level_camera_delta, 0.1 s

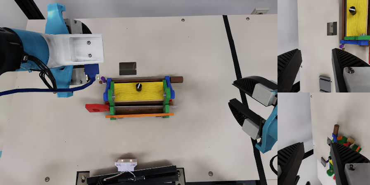R 223 408 145, -35 56 75, 7 81 -58, 45. L -112 384 234, 32 82 48, 4 49 -87, 50. Camera 619, 0 94 34, 100 0 0

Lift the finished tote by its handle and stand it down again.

R500500500500500500500 L500502497499501500499
